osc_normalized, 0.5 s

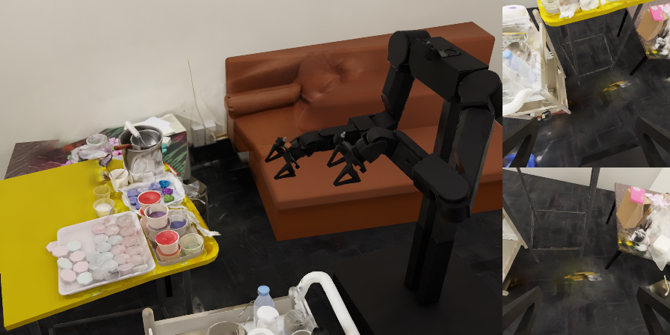R 602 -267 -58, 83 -9 -56, -2 -99 13, 99. L 558 129 170, 71 -19 -68, -26 -96 0, 99. Base. Camera 1306 1451 1216, -28 -78 -56, -94 34 0

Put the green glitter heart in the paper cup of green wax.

[0.001, 0.002, 0.001, 0.000, 0.000, 0.000, -0.98, 0.000, 0.002, 0.000, 0.000, 0.000, 0.000, -0.98, 0.145, 0.000, -0.025]
